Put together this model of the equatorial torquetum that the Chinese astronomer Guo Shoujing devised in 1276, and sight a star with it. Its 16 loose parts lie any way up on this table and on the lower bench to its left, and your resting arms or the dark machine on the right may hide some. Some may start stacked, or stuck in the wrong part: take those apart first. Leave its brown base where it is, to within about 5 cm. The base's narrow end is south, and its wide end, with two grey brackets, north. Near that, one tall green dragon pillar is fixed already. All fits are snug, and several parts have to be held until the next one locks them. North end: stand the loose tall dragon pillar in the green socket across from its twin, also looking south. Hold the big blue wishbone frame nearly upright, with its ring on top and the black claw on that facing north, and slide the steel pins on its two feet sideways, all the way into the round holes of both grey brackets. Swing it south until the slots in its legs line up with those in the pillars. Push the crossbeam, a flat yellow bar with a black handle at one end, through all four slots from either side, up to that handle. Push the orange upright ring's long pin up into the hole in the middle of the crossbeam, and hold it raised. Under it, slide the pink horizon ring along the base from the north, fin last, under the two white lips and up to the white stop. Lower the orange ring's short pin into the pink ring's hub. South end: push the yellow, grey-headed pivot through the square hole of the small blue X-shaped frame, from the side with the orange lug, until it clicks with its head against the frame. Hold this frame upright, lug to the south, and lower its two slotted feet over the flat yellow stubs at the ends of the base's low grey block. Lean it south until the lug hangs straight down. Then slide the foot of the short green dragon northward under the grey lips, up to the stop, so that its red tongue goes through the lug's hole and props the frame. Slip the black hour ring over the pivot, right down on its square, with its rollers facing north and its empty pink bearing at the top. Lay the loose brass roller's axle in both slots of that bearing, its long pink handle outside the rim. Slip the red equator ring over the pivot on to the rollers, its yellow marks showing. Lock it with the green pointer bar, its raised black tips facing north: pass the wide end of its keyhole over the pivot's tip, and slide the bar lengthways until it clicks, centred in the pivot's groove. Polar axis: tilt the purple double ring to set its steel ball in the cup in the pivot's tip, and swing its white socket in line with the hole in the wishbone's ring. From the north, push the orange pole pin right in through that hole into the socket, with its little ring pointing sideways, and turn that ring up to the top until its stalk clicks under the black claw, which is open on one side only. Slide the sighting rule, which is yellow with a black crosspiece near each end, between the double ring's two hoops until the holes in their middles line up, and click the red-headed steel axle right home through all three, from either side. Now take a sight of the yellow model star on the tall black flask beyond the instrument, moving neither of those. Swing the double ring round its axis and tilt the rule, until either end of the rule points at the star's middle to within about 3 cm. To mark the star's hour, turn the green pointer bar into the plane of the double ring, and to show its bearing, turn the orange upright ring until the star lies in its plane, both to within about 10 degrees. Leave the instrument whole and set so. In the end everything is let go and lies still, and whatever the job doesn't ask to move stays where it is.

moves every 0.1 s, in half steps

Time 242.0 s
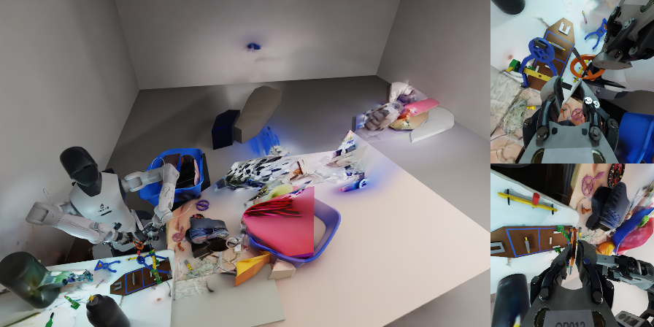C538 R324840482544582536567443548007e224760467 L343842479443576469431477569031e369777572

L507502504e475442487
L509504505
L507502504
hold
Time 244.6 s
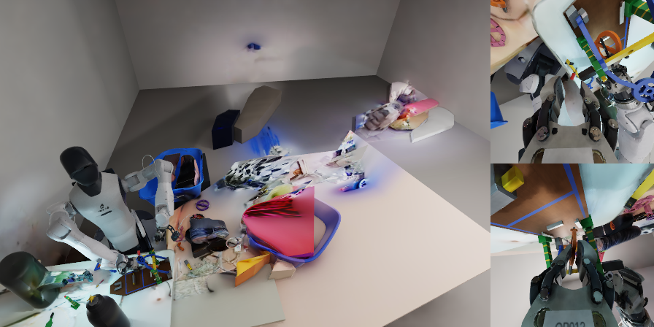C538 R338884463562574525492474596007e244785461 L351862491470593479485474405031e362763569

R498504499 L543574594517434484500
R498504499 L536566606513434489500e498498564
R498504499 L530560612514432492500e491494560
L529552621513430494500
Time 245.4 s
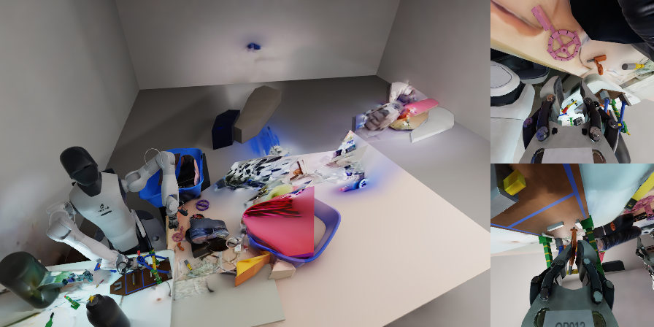C538 R337884462562574525493474596007e244785461 L367886534499598482576489436031e359764596

L515534605505444510500
L516526578503460507500
L511520558501472505500
L510516541500478504500
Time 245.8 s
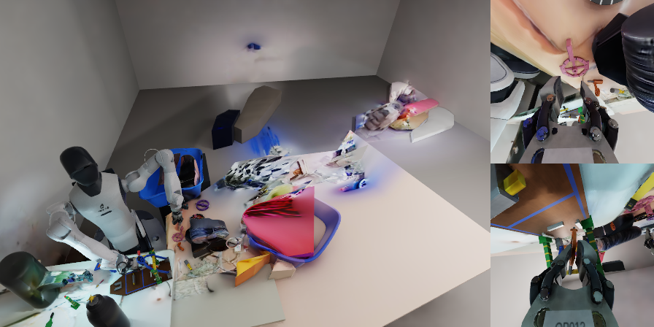C538 R337884462562574525493474596007e244785461 L371891547499599483591494459031e357762600

L512518538502482504500
L512520533501484505500
L512522531500486504500
L512522531500488504500
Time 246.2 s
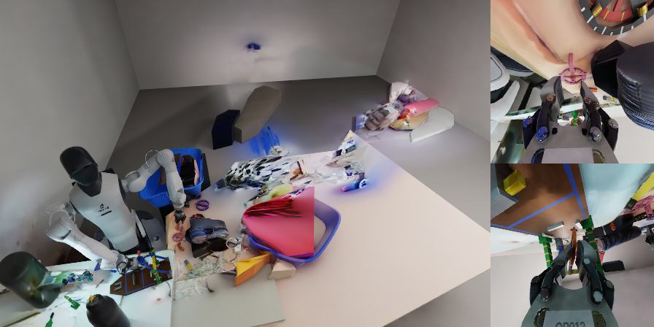C538 R337884462562574525493474596007e244785461 L374894553498599483595496468031e358763600

L509520527501488503500
L506512518501494503500
L498506508
L498504503
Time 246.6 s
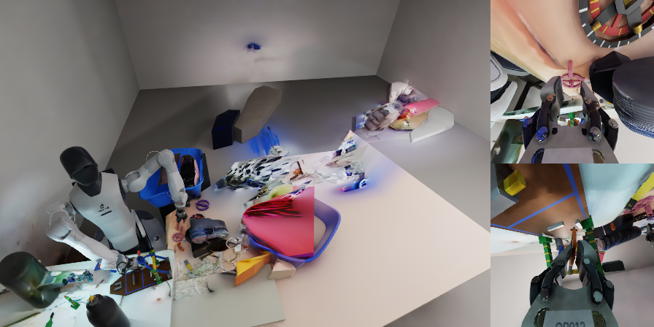C538 R337884462562574525493474596007e244785461 L375896556498599483596497472031e358765601

L497502501
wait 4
L498520499
L498536496
L498544496502502501500
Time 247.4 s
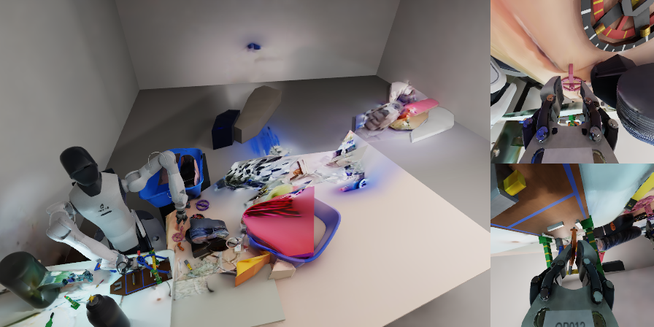C538 R337884462562574525493474596007e244785461 L375901556497599484596498472031e360769602

L499540495
L500538493
L500536493
L499524495
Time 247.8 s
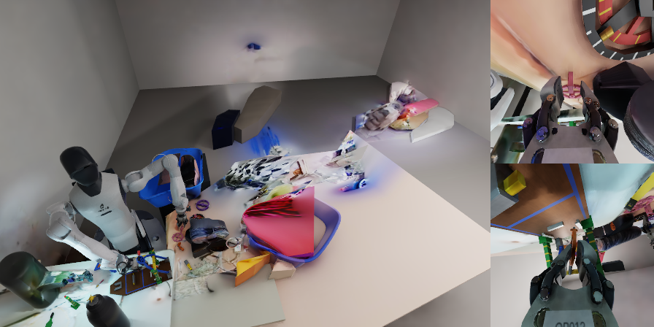C538 R337884462562574525493474596007e244785461 L375907555497599484596499471031e363777604

L499512497
L500504500500500500468
L502502501500500500468
L500500500500500500480
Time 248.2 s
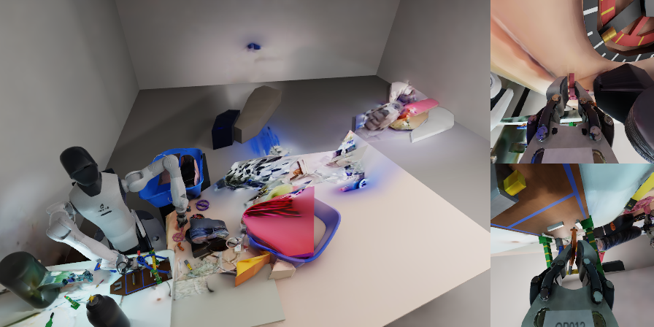C538 R337884462562574525493474596007e244785461 L375909555497599484596499471010e364779605

L500500500500500500490
L500500500500500500490
L500500500500500500490
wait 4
L500488500
L500478500
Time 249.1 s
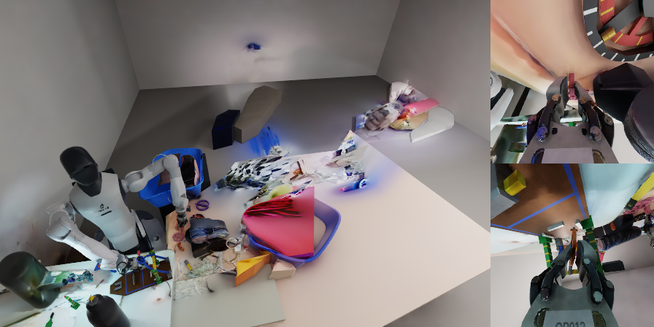C538 R337884462562574525493474596007e244785461 L375907555496599484596499472010e363777604

L500466500
L498460499
L500462500
L500466500
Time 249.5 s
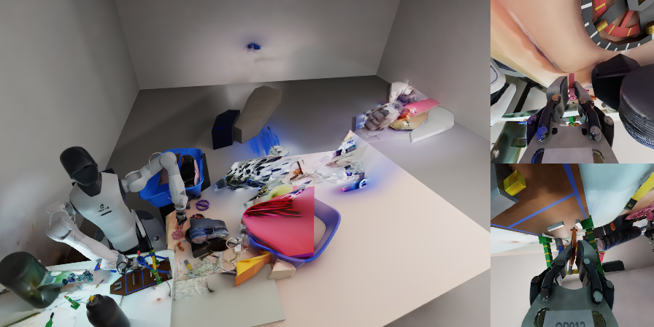C538 R337884462562574525493474596007e244785461 L375900555496599484596499471010e361770602

L500480500
L499492497
hold
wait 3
R506502501
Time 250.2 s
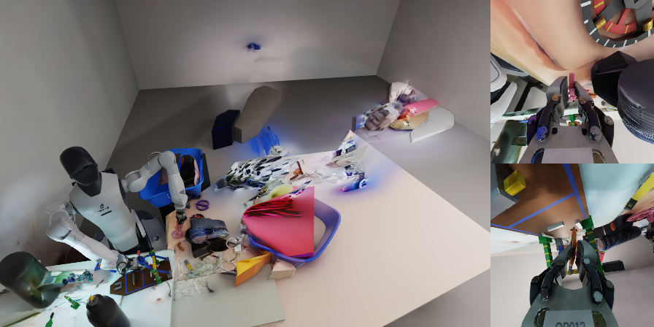C538 R338884463562574525493474596007e245786461 L375899554497599484596499471010e360768601

R513504506
R519504507
R521504508
R523504509
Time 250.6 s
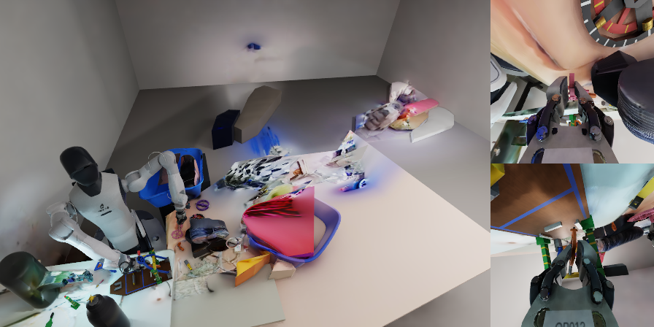C538 R341886464562574525493474596007e246788462 L375899554497599484596499471010e360768601

R520504510
R515498507
R506494501
R503490499
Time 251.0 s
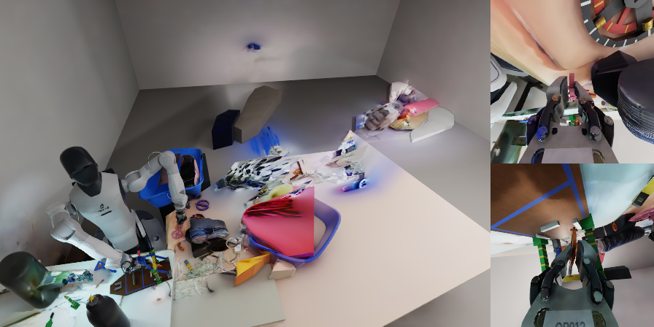C538 R343886465562574525493474596007e248789463 L375899554497599484596499471010e360768601

R502490501
R504492498493500496493
R502498492487500494493
R502500489484500495493
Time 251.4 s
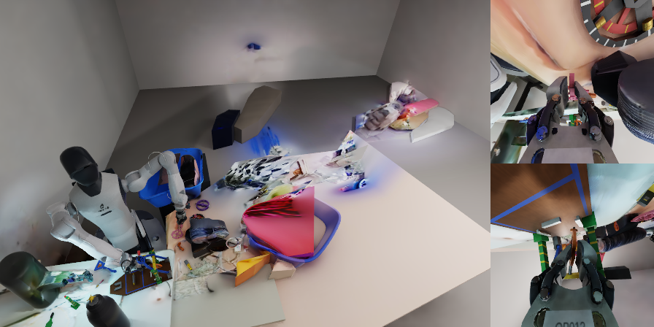C538 R343885464564574521492480598007e248787463 L375899554497599484596499471010e360768601

R502502489484500495493e497496498
R504500490484500492493e495496497
R507498493485500491493
R507498493484500492493
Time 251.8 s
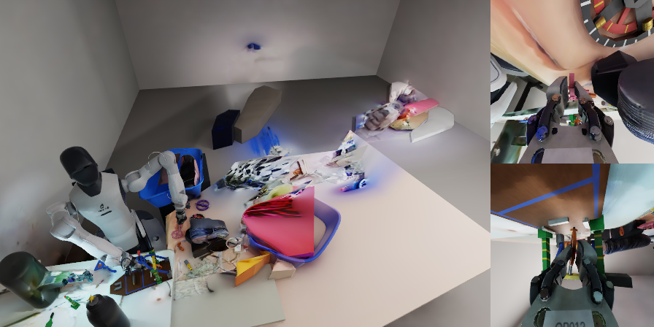C538 R344886462568573512492492599007e248786464 L375899554497599484596499471010e360768601

R506498490481500493493
R506496490482500491493
R506496490482500491493e497500498
R506492494489500495493e492502490
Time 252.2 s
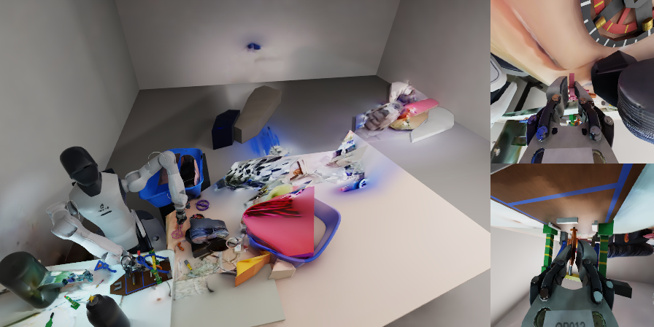C538 R344887460571571502491505599007e249786465 L375899554497599484596499471010e360768601

R505488503
R505488503
R506490501
R507490500
R505490499
R505490499
R507490500
R507490500
R507490500
R507490500
R507490500
R505490499
R505490499
R505490499
R505494499
R505496499
R503496502509500501493
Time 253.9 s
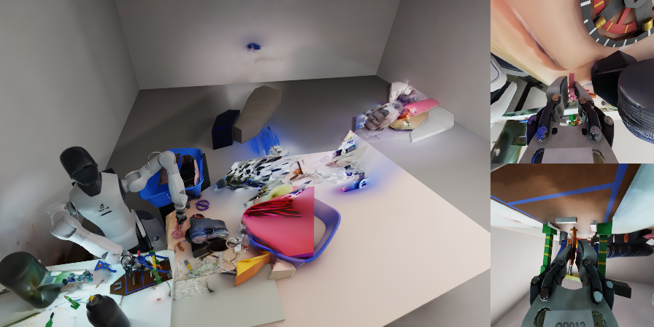C538 R344887460570571503491504600007e248786464 L375899554497599484596499471010e360768601

R501496505514500504493
R500496507517500506493
R499496506517500506493
R499496506517502506493
